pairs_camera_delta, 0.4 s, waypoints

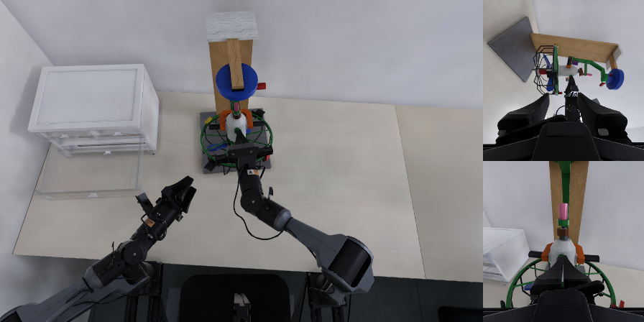R -6 -77 876, -18 -84 52, 98 -16 8, 0. L -144 70 827, 55 -69 46, -1 -56 -83, 50. Camera 1088, 2 -37 -93

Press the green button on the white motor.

R: position x=-1 y=-12 z=+12 rotation rx=+0.7 ry=-0.8 rz=-0.1 | L: position x=+4 y=+7 z=+9 rotation rx=-2.6 ry=+0.5 rz=+1.2 grip=-1
